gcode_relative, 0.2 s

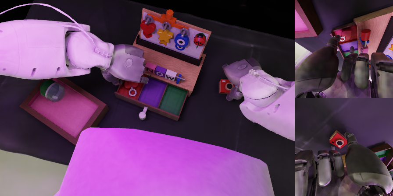R 486 -182 26, 3 -19 -98, -99 -14 -1, 59, tips -56 -61 201, -53 -132 200, -26 -77 97, -6 -78 92, 12 -86 82. L 423 129 86, 17 6 -98, 34 -94 1, 51, tips -52 67 197, -50 130 197, -27 81 95, -5 83 90, 13 89 80. Camera 174 24 794, 27 6 -96, 21 -98 0

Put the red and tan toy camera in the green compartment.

T1 G91 G1 X0.4 Y-0.7 Z-3.2 A0.0 B0.0 C0.0 S62.1
T2 G91 G1 X0.0 Y0.0 Z0.0 A0.0 B0.0 C0.0 S52.1
